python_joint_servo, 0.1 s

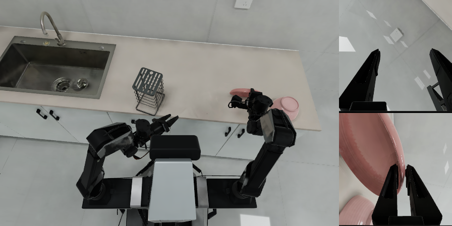R joints -7 114 -32 -67 -1 -91, 451 -414 151, 95 -17 -25, 25 -5 97, 8. L joints -51 119 -28 -85 -1 137, 298 -13 157, 64 -76 -12, 49 52 -69, 59. Camera -134 22 988, 48 -2 -88, -1 -100 2
right.servo_j([-0.127, 1.988, -0.562, -1.167, -0.010, -1.587])
right.gripper.move(0.008)
left.servo_j([-0.899, 2.074, -0.481, -1.488, -0.010, 2.392])
left.gripper.move(0.059)

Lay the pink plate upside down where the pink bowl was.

right.servo_j([-0.127, 1.963, -0.448, -1.239, -0.010, -1.590])
right.gripper.move(0.021)
left.servo_j([-0.898, 2.068, -0.484, -1.468, -0.010, 2.391])
left.gripper.move(0.060)
